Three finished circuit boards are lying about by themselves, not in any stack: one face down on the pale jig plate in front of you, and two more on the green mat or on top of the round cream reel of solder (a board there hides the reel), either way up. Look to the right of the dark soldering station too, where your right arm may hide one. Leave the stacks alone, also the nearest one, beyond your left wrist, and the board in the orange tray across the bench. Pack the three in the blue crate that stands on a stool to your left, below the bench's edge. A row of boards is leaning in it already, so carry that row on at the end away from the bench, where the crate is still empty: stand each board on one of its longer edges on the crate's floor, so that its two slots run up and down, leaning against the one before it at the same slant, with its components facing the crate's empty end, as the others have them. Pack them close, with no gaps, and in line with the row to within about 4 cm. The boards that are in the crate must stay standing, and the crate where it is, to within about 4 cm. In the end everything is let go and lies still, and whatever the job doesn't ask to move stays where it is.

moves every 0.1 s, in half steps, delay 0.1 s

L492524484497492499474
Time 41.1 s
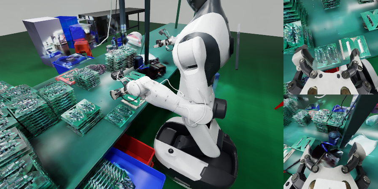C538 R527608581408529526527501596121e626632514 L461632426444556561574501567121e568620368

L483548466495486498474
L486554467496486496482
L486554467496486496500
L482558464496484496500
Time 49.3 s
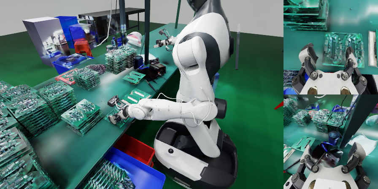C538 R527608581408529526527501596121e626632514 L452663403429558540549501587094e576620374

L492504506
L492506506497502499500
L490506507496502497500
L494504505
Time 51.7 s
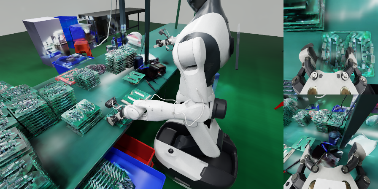C538 R527608581408529526527501596121e626632514 L448672406432563538553505585094e569623374

L499510503
L500510500
L500510500
L500510500
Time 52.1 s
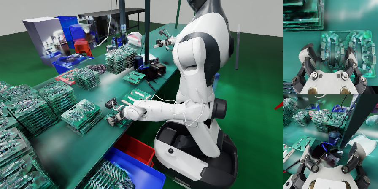C538 R527608581408529526527501596121e626632514 L448673406432563538553505585094e569623374

L498508501
L498508501
L500500500
L500500500
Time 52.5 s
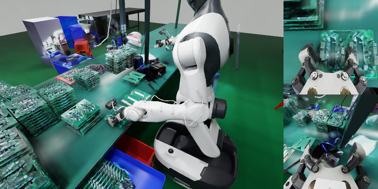C538 R527608581408529526527501596121e626632514 L448674406432562538553505585094e568623374

hold
hold
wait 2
L500498500
L500498500500500500460
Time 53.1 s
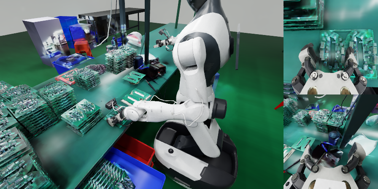C538 R527608581408529526527501596121e626632514 L448674406432563538553505585094e568623374

L500500500500500500460
L500500500500500500460
L500500500500500500460
L500500500500500500460
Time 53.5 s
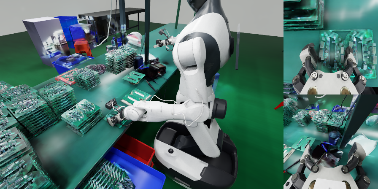C538 R527608581408529526527501596121e626632514 L448674406432563538553505585089e569623374

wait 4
L506498490500496500490
L514498479500492500490
L518498473500484500490
L518498473501478502490
